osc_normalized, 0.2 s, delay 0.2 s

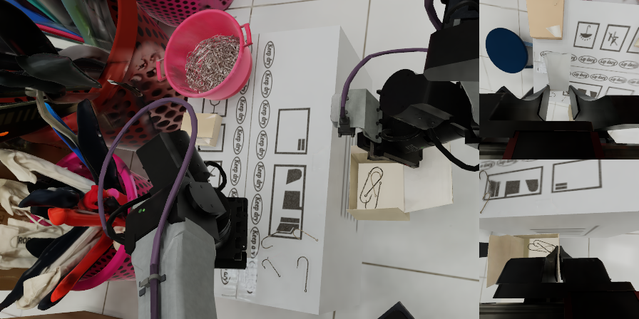R 233 1 -38, 52 66 -54, 73 -68 -12, 2. L 237 229 85, 22 42 -88, 79 -61 -9, 42. Camera 0 5 697, 46 20 -86, -55 -70 -46

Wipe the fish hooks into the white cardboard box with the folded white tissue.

[-0.127, 0.117, -0.027, -0.014, 0.013, 0.007, 0.99, -0.042, 0.073, -0.045, 0.004, -0.001, 0.015, 1.00]
